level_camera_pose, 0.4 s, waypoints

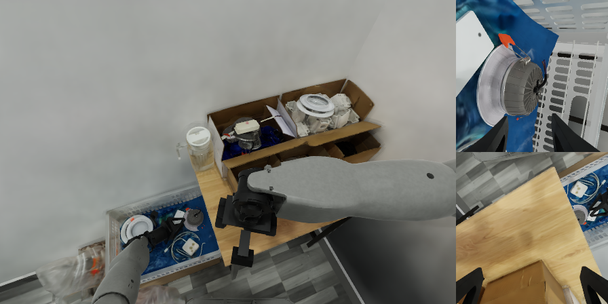R 44 569 169, 0 100 3, -99 -1 17, 89. L -202 1006 304, 69 43 58, 33 -90 27, 39. Base. Camera 709, 0 83 56, 100 0 0
R511642292500600503401499517089 L450751326569543558533410527039 B500500500

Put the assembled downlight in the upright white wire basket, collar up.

R511642292500600503401499517090 L448741325566550556539413531010
